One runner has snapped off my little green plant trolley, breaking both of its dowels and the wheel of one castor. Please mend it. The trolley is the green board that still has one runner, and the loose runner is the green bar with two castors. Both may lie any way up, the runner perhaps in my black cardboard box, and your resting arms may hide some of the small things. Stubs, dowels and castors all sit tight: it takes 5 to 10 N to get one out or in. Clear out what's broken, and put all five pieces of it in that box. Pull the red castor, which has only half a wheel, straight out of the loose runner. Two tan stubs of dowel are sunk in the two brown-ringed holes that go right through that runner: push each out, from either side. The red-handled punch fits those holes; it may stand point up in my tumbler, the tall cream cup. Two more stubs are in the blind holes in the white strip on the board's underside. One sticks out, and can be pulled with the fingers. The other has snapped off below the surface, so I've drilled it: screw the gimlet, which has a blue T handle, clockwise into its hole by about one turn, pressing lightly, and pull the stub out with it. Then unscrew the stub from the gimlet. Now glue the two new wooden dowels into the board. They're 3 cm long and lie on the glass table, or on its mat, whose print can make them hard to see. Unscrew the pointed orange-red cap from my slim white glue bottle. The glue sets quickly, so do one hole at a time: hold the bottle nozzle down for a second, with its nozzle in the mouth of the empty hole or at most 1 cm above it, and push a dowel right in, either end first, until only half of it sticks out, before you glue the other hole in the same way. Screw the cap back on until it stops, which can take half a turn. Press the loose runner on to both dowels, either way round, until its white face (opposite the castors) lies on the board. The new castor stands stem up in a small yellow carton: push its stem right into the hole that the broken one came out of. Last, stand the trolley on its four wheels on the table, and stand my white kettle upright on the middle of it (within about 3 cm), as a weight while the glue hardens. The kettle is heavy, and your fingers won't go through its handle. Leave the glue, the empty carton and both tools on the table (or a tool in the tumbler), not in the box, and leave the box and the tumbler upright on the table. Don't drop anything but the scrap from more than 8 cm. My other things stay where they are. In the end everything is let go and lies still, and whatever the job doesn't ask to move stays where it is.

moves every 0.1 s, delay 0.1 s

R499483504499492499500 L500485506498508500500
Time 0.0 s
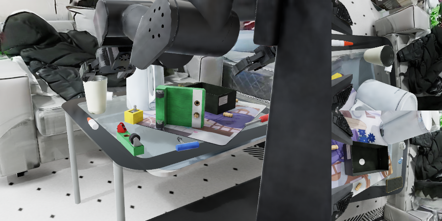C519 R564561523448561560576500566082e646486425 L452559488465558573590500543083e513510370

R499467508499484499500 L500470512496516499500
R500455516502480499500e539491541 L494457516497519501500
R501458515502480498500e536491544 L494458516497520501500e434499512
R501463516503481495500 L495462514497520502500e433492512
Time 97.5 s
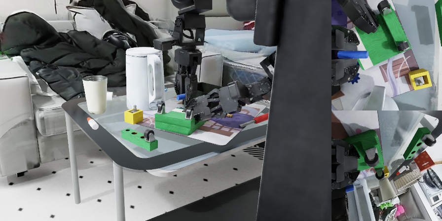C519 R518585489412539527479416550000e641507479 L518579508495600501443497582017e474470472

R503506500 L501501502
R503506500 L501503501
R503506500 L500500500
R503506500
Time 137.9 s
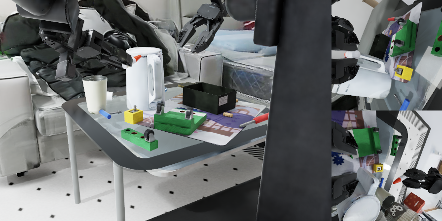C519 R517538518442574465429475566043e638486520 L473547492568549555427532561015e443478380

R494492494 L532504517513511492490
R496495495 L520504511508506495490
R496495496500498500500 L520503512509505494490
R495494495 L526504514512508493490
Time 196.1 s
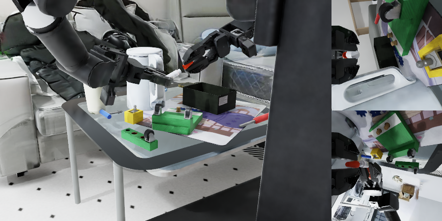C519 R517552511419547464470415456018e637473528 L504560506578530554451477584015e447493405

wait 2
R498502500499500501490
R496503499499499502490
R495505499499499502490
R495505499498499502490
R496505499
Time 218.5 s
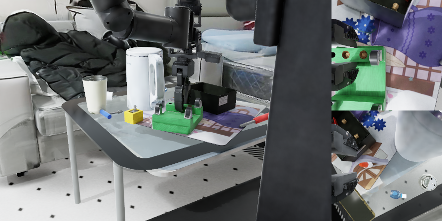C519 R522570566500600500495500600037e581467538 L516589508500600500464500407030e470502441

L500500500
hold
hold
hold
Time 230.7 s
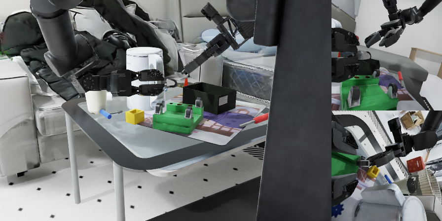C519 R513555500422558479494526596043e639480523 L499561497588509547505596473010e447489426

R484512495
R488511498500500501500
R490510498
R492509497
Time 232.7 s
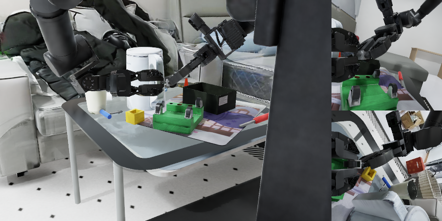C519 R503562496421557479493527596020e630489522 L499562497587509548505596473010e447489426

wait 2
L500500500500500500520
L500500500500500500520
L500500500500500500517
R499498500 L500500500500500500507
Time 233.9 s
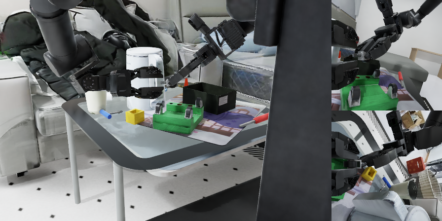C519 R503563497421558479493525597020e630489523 L498561497588508548506596474028e447489426

R501500498509493502490 L469501484
R500499499522484505490 L483502491
R500499499535474508490 L495502497
R501499497539470509490
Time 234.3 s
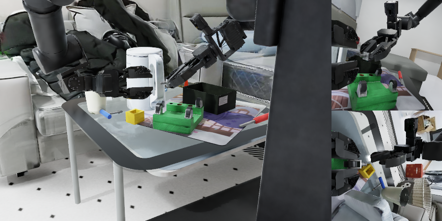C519 R502563497421558480474497596020e629487524 L490560493587508548505596474028e446488425

R501499497539470510490
R502500497539471509490e498495504
R502502499540471509490e498496504
R502502499539471509490
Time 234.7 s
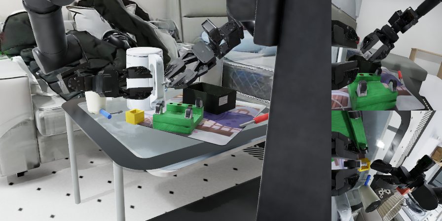C519 R502562496420557479443441557020e627484527 L490561493587508548505596473028e446487425

R502503500539471508490
R501502500540472509490
R500501499540471509490
R501502499540471509490
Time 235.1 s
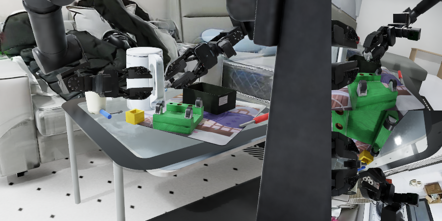C519 R503562496420557479444418488020e625481530 L490561493587509548505596473028e446487425

R500502501540471509490e495496505
R501503500540471509490e495496504
R499501502539472509490
R499500501539472509490
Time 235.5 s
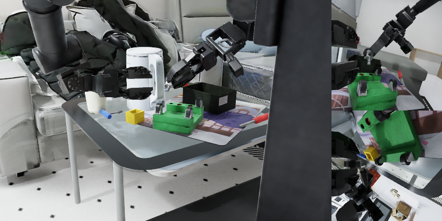C519 R503562496421557479481444419020e622478533 L490561492587509548505596473028e446487425

R499500501540471510490
R501505509528479501490
R502510519516488492490
R499508525514491490490e485488509
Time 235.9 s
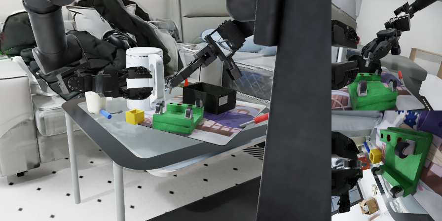C519 R504564498425562479510479403020e618474536 L490561492587509548505596473028e446487425

R500508524513490490490e483489508
R499507523512490491490
R497505522511491492490
R498504516507493494490
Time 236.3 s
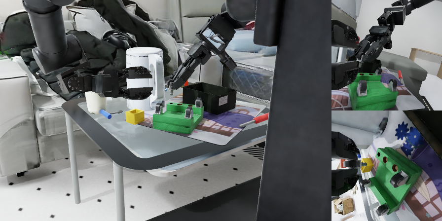C519 R505569508439577482524495403020e611469539 L490561492587509548505596473028e446487425

R499506510504496496490
R500510507503497498490
R500510503502498498490
R500508503501499498490
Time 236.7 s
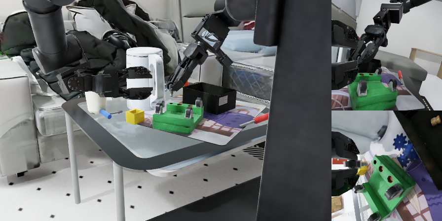C519 R505571511443580482528499404020e606468540 L490561492587509548505596473028e446487425

R499507502501498499490
R500508503502498499490
R500508502
R500506501501499499490
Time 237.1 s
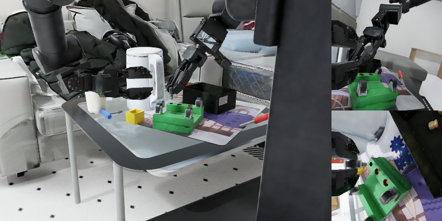C519 R505574512445581483530500405020e604469540 L490561492587509548505596473028e446487425

R500503501
hold
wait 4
R499502499
R499504498
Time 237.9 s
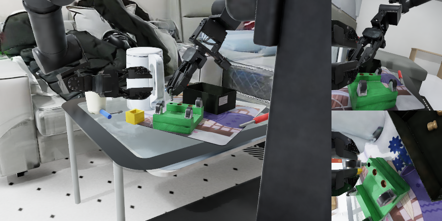C519 R505576512445582483530500405020e604469540 L490561492587509548505596473028e446487425

R499506498
R500506499
R500506500
R501505499
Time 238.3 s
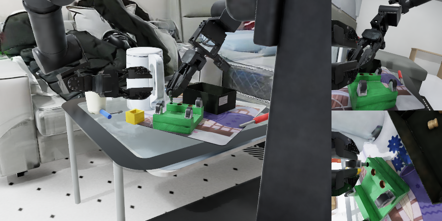C519 R504577512445582483531501405020e603470540 L490561492587509548505596473028e446487425

R501505499
R501505499
R500506499
R501506499
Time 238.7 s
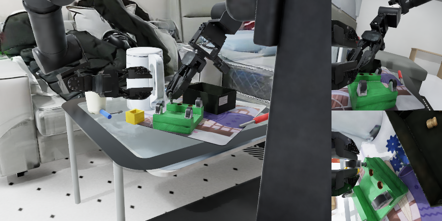C519 R504579512445582483530501405020e602471539 L490561492587509548505596473028e446487425

R501506499
R500506499
R500505499
R501505499
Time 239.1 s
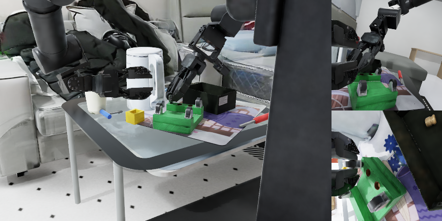C519 R504581512445582483530501405020e602472539 L490561492587509548505596473028e446487425

R501505499
R501505499
R501504499
R501504499
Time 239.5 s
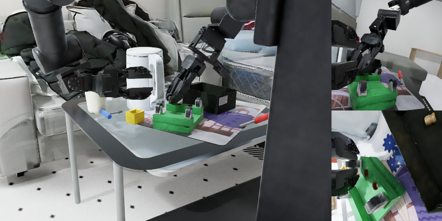C519 R504582512445582483530500405020e601473539 L490561492587509548505596473028e446487425

R501504499
R501504499
R501505499
R502505499
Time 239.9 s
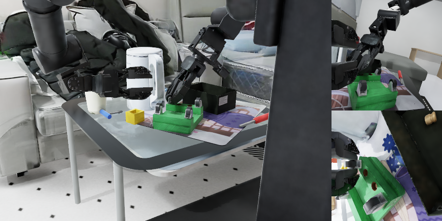C519 R504583512445582483531501405020e601473538 L490561492587509548505596473028e446487425

R503506499
R504507499
R500500500500500500490
hold
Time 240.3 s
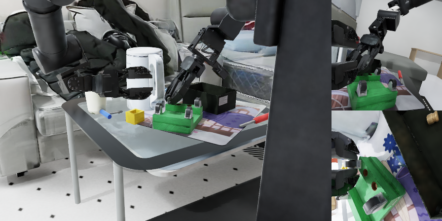C519 R503583512444581483531501405020e601474538 L490561492587509548505596473028e446487425

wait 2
R500501500500500500518
R500501500500500500518
R500500500500500500516
R500500499500500500507
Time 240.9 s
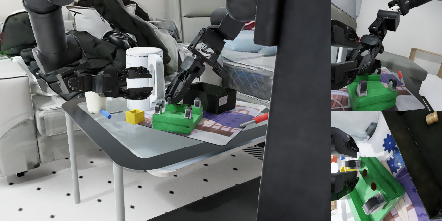C519 R503583512444581483531501405032e601474538 L490561492587509548505596473028e446487425

hold
hold
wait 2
R508487502
R516475504
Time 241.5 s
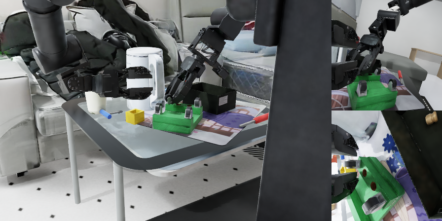C519 R504582512445581482531500405036e602473539 L490561492587509548505596473028e446487425

R516476507
R509485494498505494519
R507491483497510488519
R498492477497510488515
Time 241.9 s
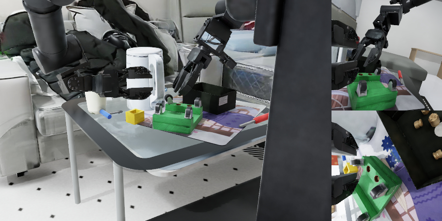C519 R510576511449585484524497403045e605468540 L490561492587509548505596473028e446487425

R494496477498510488506
R494500478498511488500
R495501478499511488500
R495502480500512487500
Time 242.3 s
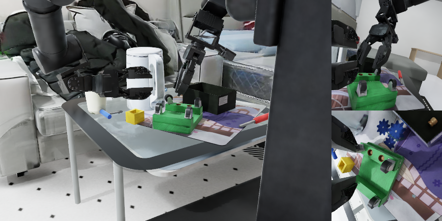C519 R509575501464592488507490401055e594470539 L490561492587509548505596473028e446487425

R494502479499512488500
R494502480500512488500
R496503480501513488500
R496501488501507494500e486512490
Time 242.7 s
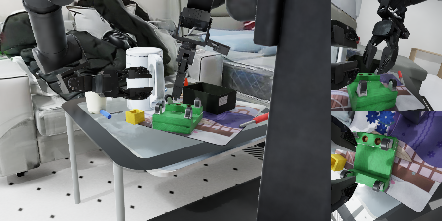C519 R508575490482598494485491402055e581475535 L490561492587509548505596473028e446487425

R497502491501506494500
R498502490501509492500
R495501486501508493500
R498502494501505496500
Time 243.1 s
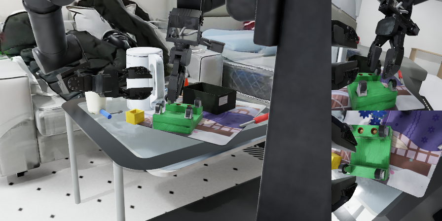C519 R508576486490599497476494403055e575479531 L490561492587509548505596473028e446487425

R498502495501504497500
R499501495501505497500
R498501492500505497500
R499501494501505496500
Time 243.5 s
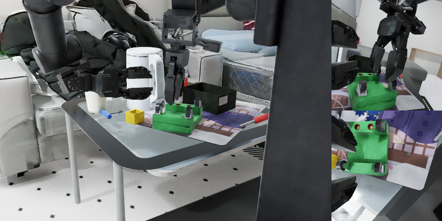C519 R507576483495600498469497405055e572481528 L490561492587509548505596473028e446487425

R498501495501504496500e495511491
R498501494501504497500e496511490
R499501495500503498500
R499500498
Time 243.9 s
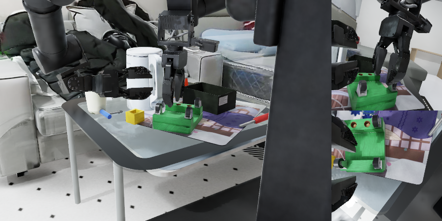C519 R507576480500600500464500407055e570484525 L490561492587509548505596473028e446487425

hold
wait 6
R500511500
R499520500
R501522498
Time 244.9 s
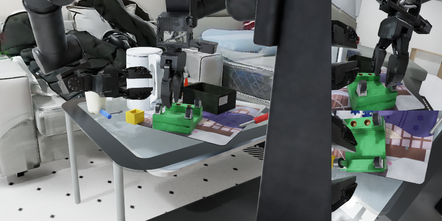C519 R506579481499600500464500407055e570485525 L490561492587509548505596473028e446487425

R502518498500499499500
R502514499
R501512499
R501510499e502510493
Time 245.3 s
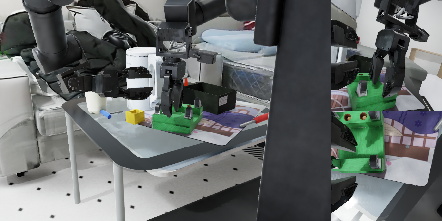C519 R506585481500600500464500407055e568487522 L490561492587509548505596473028e446487425

R501508498e503510493
R500507497
R500507500
R500507498
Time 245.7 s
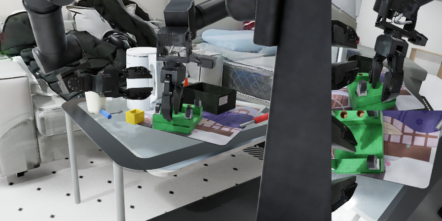C519 R506588481500600500464501407055e569490520 L490561492587509548505596473028e446487425

R501506498
R501503497
R500502498
R500501498500499500460
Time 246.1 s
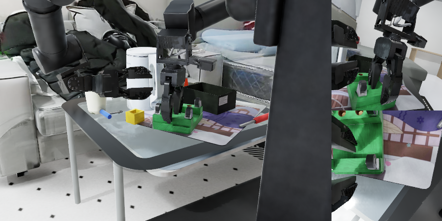C519 R506590481500600500464500407055e569490520 L490561492587509548505596473028e446487425

R501501498500499500460
R501501498500499500460e502504498
R501501499500499500470
R501501499499500500470
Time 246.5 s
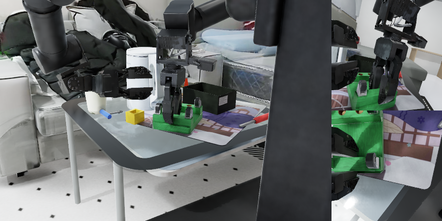C519 R506590481500600501465501406030e569491519 L490561492587509548505596473028e446487425

R501501499499500500470
hold
hold
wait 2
R501486498 L495497493496499502524
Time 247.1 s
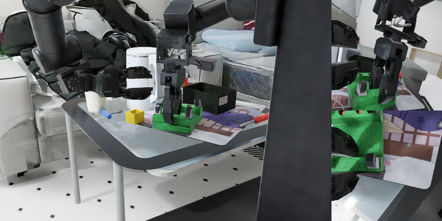C519 R506590481500600500465500406030e569490520 L490561492587509548505596473028e444486423

R502471497499498500490 L491495485491498504524
R497465499499497501490 L487492484491497504518
R498464495497494502490 L488491484492497504507
R504465490495490503490 L489491483491497505500
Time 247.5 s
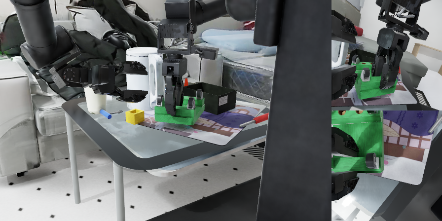C519 R508581479502600498468498405030e570488523 L487560487586519548501593462050e441482416

R504467489495489503490 L488492484492497504500
R504468488494488503490 L493494491496498502500
R505466486493487504490e506493507 L497497496498499501500
R504471489494489503490e506496505 L499498498
